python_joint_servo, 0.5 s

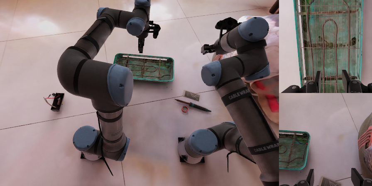R joints -71 -56 -118 -68 81 16, 402 -321 380, 50 1 -86, 2 -100 -1, 64. L joints -102 -104 -86 -79 90 82, 552 27 235, 0 0 -100, -100 7 0, 38. Camera -187 25 985, 49 0 -87, 3 -100 1
right.servo_j([-1.233, -0.970, -2.052, -1.187, 1.420, 0.280])
right.gripper.move(0.064)
left.servo_j([-1.775, -1.819, -1.510, -1.376, 1.572, 1.428])
left.gripper.move(0.038)

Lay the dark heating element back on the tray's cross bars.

finish()
